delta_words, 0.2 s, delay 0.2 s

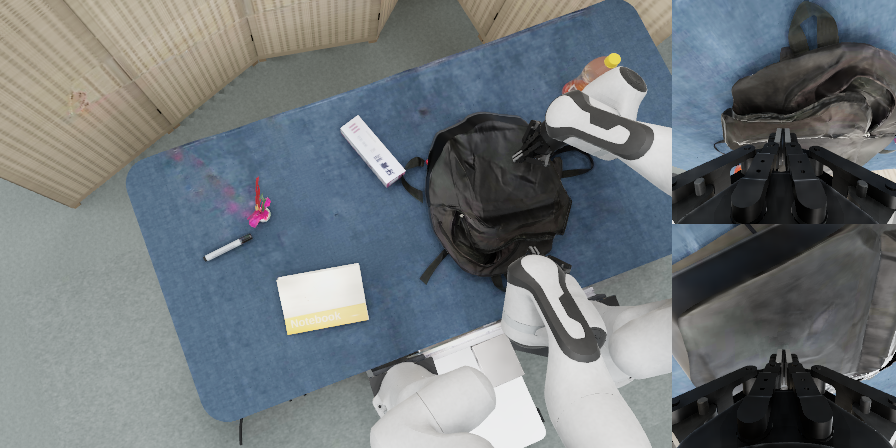R 462 1273 380, -38 90 -21, 5 -21 -98, 1. L 471 1248 133, 3 81 58, -100 1 4, 1. Camera 1383, 0 99 16, 100 0 0

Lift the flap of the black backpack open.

R right 0 tipaway 0 close 1 L right 7 down 16 away 2 cw 1 tipleft 1 close 1
